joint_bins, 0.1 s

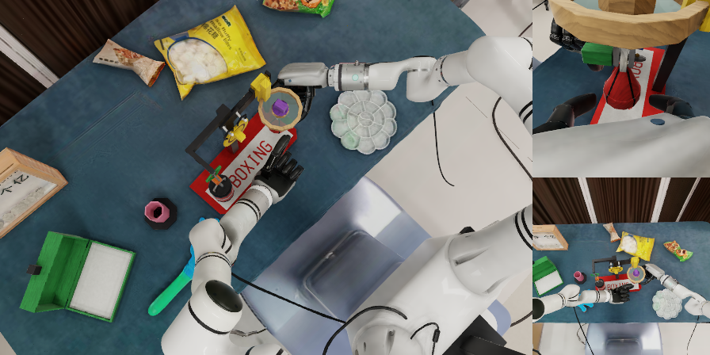R joints 57 -90 -9 -53 -86 53 61, 464 -98 103, -27 84 -48, 94 34 6, 58, tips -1 91 129, -12 141 148, -18 69 92, -34 75 80, -51 77 69. L joints -81 -93 10 -63 118 34 149, 412 -62 142, 49 -81 34, 7 -35 -93, 22, tips -2 98 116, 17 121 145, 20 69 88, 37 74 78, 53 77 69. Camera 256 158 1052, 13 -14 -98, -69 -73 1

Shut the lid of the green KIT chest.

128 128 128 128 128 128 128 157 128 128 128 128 128 128 128 128 128 128 128 128 128 128 128 128 128 128 128 128 128 128 73 128 128 128 128 128 128 128 128 128 128 128 128 128 128 128
